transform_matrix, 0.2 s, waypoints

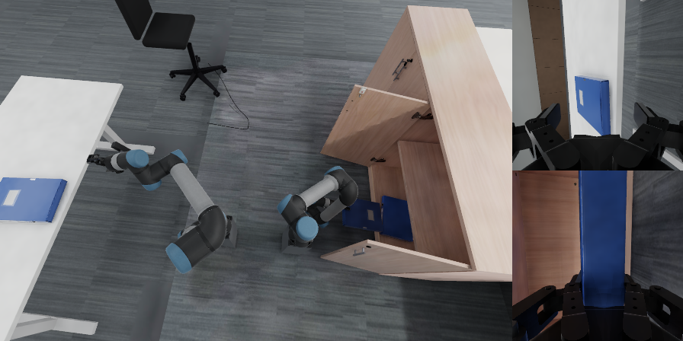R 275 -631 117, -10 -96 -25, 0 25 -97, 35. L 126 772 868, 0 89 -46, 0 -46 -89, 85. Camera -269 -6 1855, 41 4 -91, 11 -99 0
right matrix: -0.995 0.002 -0.100 0.275 0.097 0.255 -0.962 -0.631 0.023 -0.967 -0.253 0.117; gripper: 0.035
left matrix: 1.000 -0.002 0.005 0.126 -0.005 -0.455 0.890 0.772 0.000 -0.890 -0.455 0.868; gripper: 0.085

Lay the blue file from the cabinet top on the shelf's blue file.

right matrix: -0.995 -0.001 -0.104 0.276 0.100 0.256 -0.962 -0.643 0.028 -0.967 -0.254 0.113; gripper: 0.000
left matrix: 1.000 0.000 0.001 0.126 -0.001 -0.454 0.891 0.772 0.000 -0.891 -0.454 0.868
